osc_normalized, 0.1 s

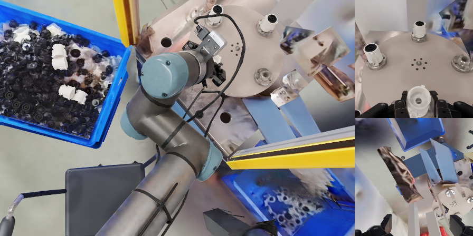R 263 -704 537, 48 3 -88, -2 100 3, 88. L 591 -295 188, 32 -59 -74, -88 -47 0, 38. Camera 342 -55 821, 17 -16 -97, -24 -96 11

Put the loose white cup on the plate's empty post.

[0.000, 0.000, 0.000, 0.000, 0.000, 0.000, -1.00, 0.000, -0.001, -0.006, 0.000, 0.000, 0.000, 0.99]
